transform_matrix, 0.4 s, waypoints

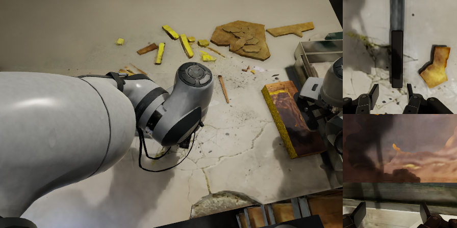R 355 -554 83, 0 -42 -91, 100 0 0, 89. L 391 -75 63, 0 0 -100, 93 -36 0, 50. Camera 147 21 772, 43 -8 -90, -19 -98 0
right matrix: 0.003 1.000 -0.004 0.355 0.906 -0.005 -0.424 -0.554 -0.424 -0.002 -0.906 0.083; gripper: 0.089
left matrix: 0.358 0.934 -0.003 0.391 0.934 -0.358 0.004 -0.075 0.003 -0.004 -1.000 0.063; gripper: 0.050

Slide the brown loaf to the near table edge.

right matrix: 0.003 1.000 -0.004 0.355 0.905 -0.005 -0.425 -0.554 -0.426 -0.002 -0.905 0.083
left matrix: 0.359 0.933 0.001 0.392 0.933 -0.359 0.005 -0.074 0.005 0.000 -1.000 0.064
